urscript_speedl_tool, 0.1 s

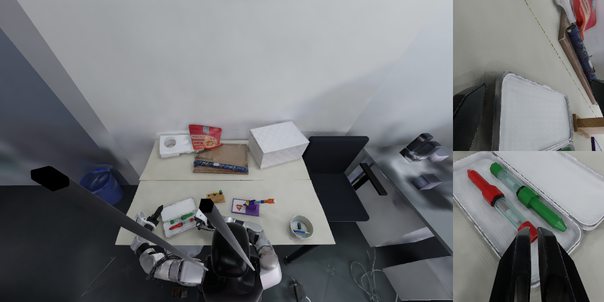R -173 968 347, -83 48 28, 32 0 95, 3. L -383 953 387, 16 34 93, 52 -82 21, 80. Camera 1019, 0 75 66, 100 0 0

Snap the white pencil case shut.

speedl(in_tool([-0.046, 0.015, 0.092, 0.00, 0.00, 0.00]), a=5) # right
rq_move(248) # right
speedl(in_tool([-0.046, -0.020, 0.044, -0.01, -0.04, 0.01]), a=5) # left
rq_move(2) # left
